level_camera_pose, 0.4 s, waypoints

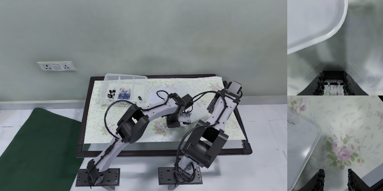R 362 802 428, 20 95 25, 80 -1 -60, 29. L 141 922 421, 1 100 0, 5 0 -100, 24. Camera 938, -1 83 56, 100 2 0
R591700357520595525580499440029 L535731355501600500505500400024

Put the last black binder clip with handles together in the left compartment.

L535717356502600501505501400021
